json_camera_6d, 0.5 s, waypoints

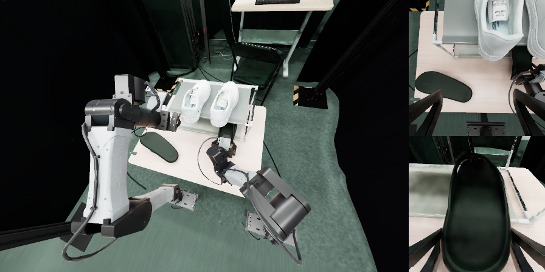R 118 34 716, 23 -61 75, 97 12 -20, 85. L -152 -63 506, 23 -5 97, 96 17 -22, 98. Camera 717, -13 -44 -89
{"right": {"position": [0.118, 0.034, 0.716], "rotation": [-0.031, -0.780, -0.626, 0.972, 0.122, -0.200], "gripper": 0.085}, "left": {"position": [-0.152, -0.063, 0.506], "rotation": [0.154, -0.984, -0.088, 0.960, 0.170, -0.224], "gripper": 0.098}}

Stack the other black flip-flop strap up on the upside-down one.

{"right": {"position": [0.052, 0.091, 0.645], "rotation": [-0.169, -0.806, -0.568, 0.968, -0.244, 0.059], "gripper": 0.045}, "left": {"position": [-0.152, -0.063, 0.505], "rotation": [0.154, -0.984, -0.088, 0.960, 0.170, -0.224], "gripper": 0.098}}
